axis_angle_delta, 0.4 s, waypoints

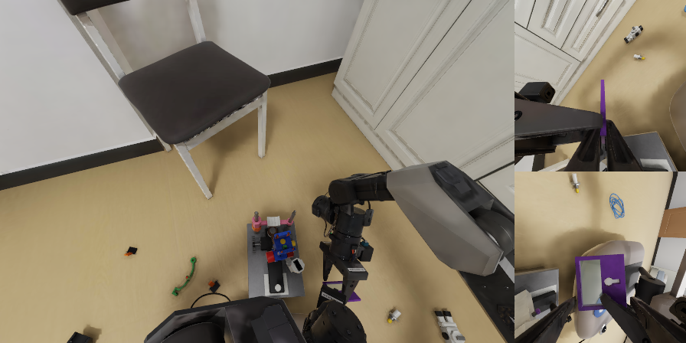R 226 -144 281, -75 16 -64, -66 -16 73, 69. L 210 -141 279, 49 -52 -70, -75 16 -64, 5. Camera 230 40 823, 51 0 -86, -1 -100 0

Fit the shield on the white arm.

right position: 0.8 -0.4 0.2; gripper: 6.9
left rotation: -0.98 0.06 0.20 0.2; gripper: 0.0
